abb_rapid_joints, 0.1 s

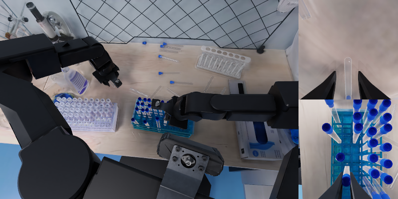R joints -81 19 102 -121 -74 -5 55, 370 64 112, -5 44 -89, 99 17 3, 11. L joints 82 -61 -103 92 5 -69 -6, 487 370 23, -2 -5 -100, -88 48 -1, 34. Torso joints 120. Base. Camera 160 35 722, 39 17 -91, 33 -94 -4
T_ROB_R: MoveAbsJ [-81.3,18.9,102.5,-121.0,-74.0,-4.8,55.0], vmax, fine, tool0;
T_ROB_R: g_MoveTo 11.0;
T_ROB_L: MoveAbsJ [81.6,-61.1,-102.8,91.7,5.0,-69.0,-6.1], vmax, fine, tool0;
T_ROB_L: g_MoveTo 34.3;
Set_torso [120.0];
Set_base [0.0,0.0,0.0];

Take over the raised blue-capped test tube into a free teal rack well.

T_ROB_R: MoveAbsJ [-80.0,18.9,102.5,-120.5,-73.2,-4.5,55.2], vmax, fine, tool0;
T_ROB_R: g_MoveTo 0.0;
T_ROB_L: MoveAbsJ [81.1,-60.9,-103.0,91.3,4.4,-68.4,-5.8], vmax, fine, tool0;
T_ROB_L: g_MoveTo 35.6;
